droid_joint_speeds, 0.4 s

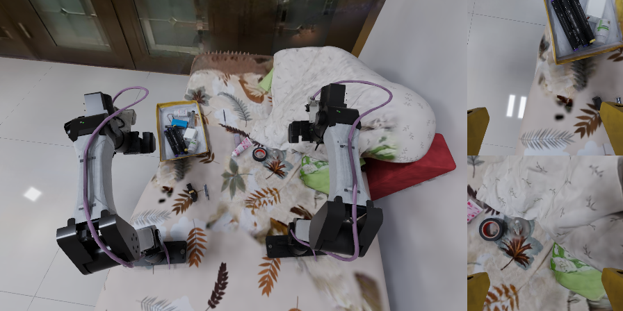R joints -12 71 72 -62 -3 -8, 290 -282 230, 48 -5 -88, -6 -100 2, 93. L joints 13 71 73 -67 6 10, 276 275 234, 45 -1 -90, 2 -100 2, 94. Camera -179 -8 868, 54 -3 -84, -5 -100 0

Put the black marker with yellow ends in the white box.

[0.01, -0.01, -0.02, 0.02, 0.01, 0.02, 0.00, 0.00, 0.00, 0.00, 0.00, 0.00, 0.00, 0.00]
